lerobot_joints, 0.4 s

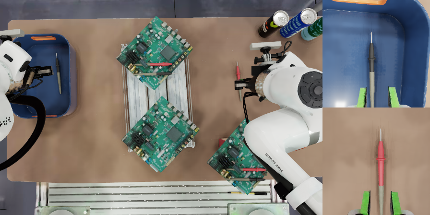R joints -27 6 40 -129 -9 144 14, 568 -292 82, 20 1 -98, 8 -100 0, 26. L joints -1 4 -2 -127 -6 146 -4, 602 369 113, 27 -8 -96, 9 -99 11, 24. Camera 455 0 846, 4 -1 -100, -1 -100 1
{"right_j1.pos": -27.3, "right_j2.pos": 5.6, "right_j3.pos": 39.8, "right_j4.pos": -128.9, "right_j5.pos": -8.5, "right_j6.pos": 144.3, "right_j7.pos": 14.0, "right_grip.pos": 30, "left_j1.pos": -1.3, "left_j2.pos": 3.7, "left_j3.pos": -2.0, "left_j4.pos": -127.1, "left_j5.pos": -6.5, "left_j6.pos": 146.3, "left_j7.pos": -4.3, "left_grip.pos": 29}

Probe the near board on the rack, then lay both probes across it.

{"right_j1.pos": -27.1, "right_j2.pos": 6.3, "right_j3.pos": 39.7, "right_j4.pos": -129.3, "right_j5.pos": -9.5, "right_j6.pos": 145.4, "right_j7.pos": 14.7, "right_grip.pos": 31, "left_j1.pos": -1.3, "left_j2.pos": 3.7, "left_j3.pos": -2.0, "left_j4.pos": -127.1, "left_j5.pos": -6.5, "left_j6.pos": 146.3, "left_j7.pos": -4.3, "left_grip.pos": 28}
